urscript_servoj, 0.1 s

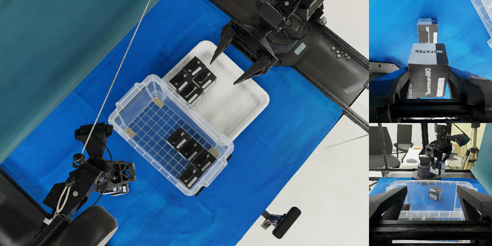R joints 0 -55 66 -1 -12 0, 5 -174 305, 2 100 2, 100 -2 2, 70. L joints 14 -19 28 -1 80 -37, 56 215 192, -1 -1 -100, -64 -77 2, 47. Camera -134 134 1230, 13 -15 -98, -75 -66 0
servoj([-0.0086, -0.9513, 1.1501, -0.0130, -0.2161, -0.0063]) # right
rq_move(0) # right
servoj([0.2368, -0.3276, 0.4899, -0.0154, 1.3999, -0.6456]) # left
rq_move(83) # left

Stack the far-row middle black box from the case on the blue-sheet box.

servoj([0.2396, -0.2937, 0.5706, -0.0114, 1.2966, -0.6695]) # left
rq_move(102) # left
